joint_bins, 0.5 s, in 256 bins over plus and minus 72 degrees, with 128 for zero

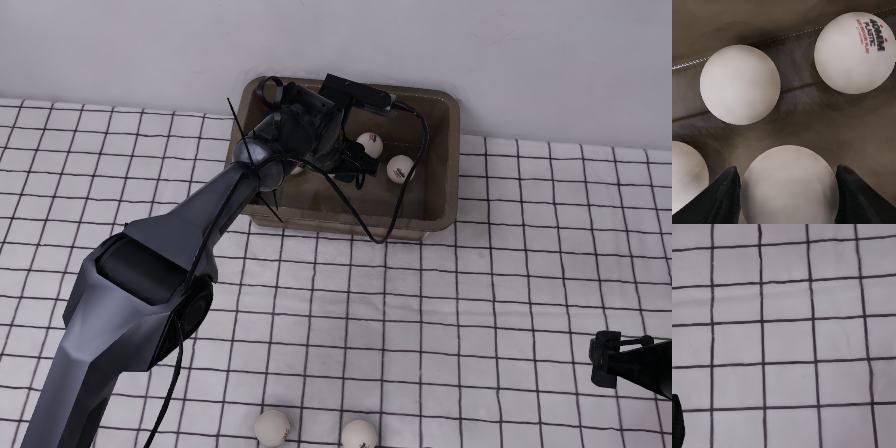R joints -1 66 -36 1 34 -2, 274 -293 144, 49 1 -87, 1 -100 -1, 100. L joints -26 142 -125 5 52 -12, 543 70 54, 40 -8 -91, -25 -97 -3, 39. Camera 2 8 815, 50 5 -86, 11 -99 0

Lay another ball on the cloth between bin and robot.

128 128 128 128 128 128 255 128 125 128 128 131 128 88
